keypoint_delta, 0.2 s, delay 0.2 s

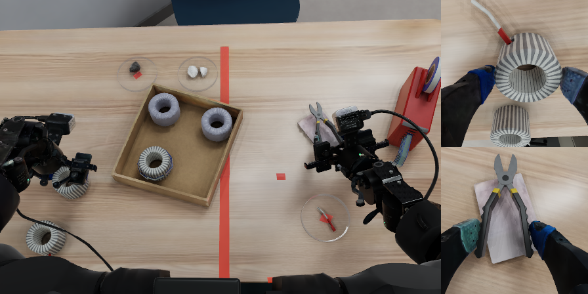R 199 827 373, -23 64 73, 96 1 29, 47. L -331 824 287, 1 100 1, 99 0 -14, 62. Camera 865, -3 92 39, 100 3 0

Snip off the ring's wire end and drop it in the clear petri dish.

R503455494491500490481506493 L497454480501493529537497545
